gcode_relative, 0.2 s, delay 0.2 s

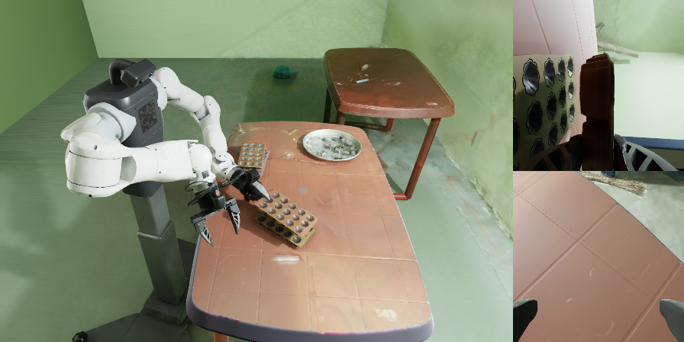R 390 -226 145, 47 -36 -81, -62 -79 -1, 82. L 459 34 83, 89 -44 -13, 11 -5 99, 17. Camera 658 -866 903, -20 77 -60, 97 26 0

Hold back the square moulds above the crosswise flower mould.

T2 G91 G1 X0.5 Y-0.1 Z-9.3 A1.8 B3.1 C0.0 S0.0
